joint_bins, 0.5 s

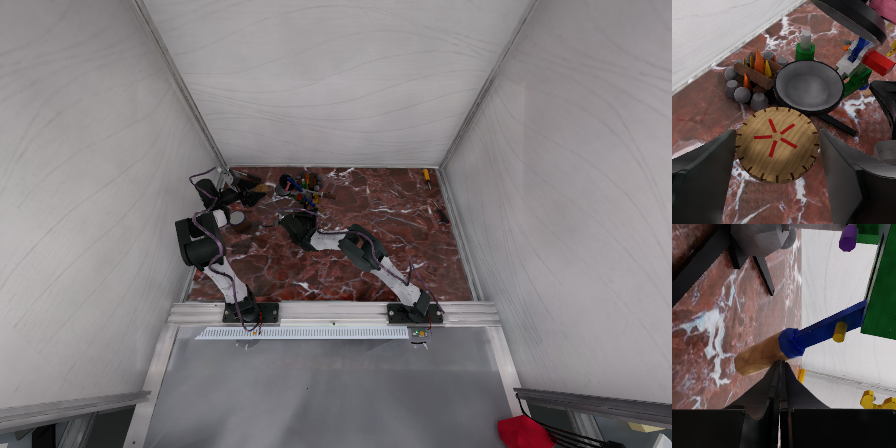R joints 58 144 100 13 58 -61, 432 88 62, 96 -6 -28, 27 -5 96, 0. L joints 20 107 57 45 75 4, 451 306 184, 60 -80 -2, -80 -60 -1, 56. Camera -178 4 964, 51 -1 -86, 0 -100 1

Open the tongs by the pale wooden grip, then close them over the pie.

128 127 127 128 128 128 0 128 128 128 128 128 128 43
